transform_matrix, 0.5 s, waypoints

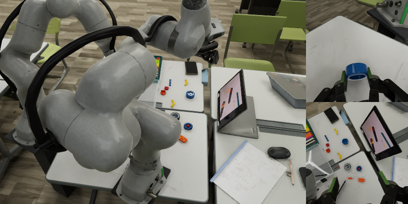R 345 -363 393, 47 1 -88, 0 -100 -1, 87. L 108 -4 34, -76 30 -58, 37 93 0, 47. Camera -476 -591 962, 64 34 -69, 48 -88 0
right matrix: 0.883 -0.003 0.470 0.345 -0.009 -1.000 0.009 -0.363 0.470 -0.012 -0.883 0.393; gripper: 0.087
left matrix: -0.539 0.367 -0.758 0.108 0.209 0.930 0.302 -0.004 0.816 0.004 -0.578 0.034; gripper: 0.047

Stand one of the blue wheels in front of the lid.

left matrix: -0.527 0.373 -0.764 0.107 0.215 0.928 0.305 -0.005 0.822 -0.003 -0.569 0.032; gripper: 0.007
